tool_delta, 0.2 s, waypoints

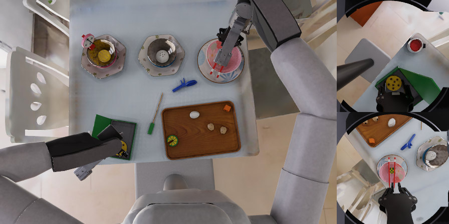R 209 836 380, -1 100 0, -89 -1 45, 15. L -201 995 7, -6 100 -5, -68 0 73, 59. Camera 1012, 0 99 15, 100 0 0

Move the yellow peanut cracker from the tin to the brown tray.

R500500500500500500499 L500500500500500500459
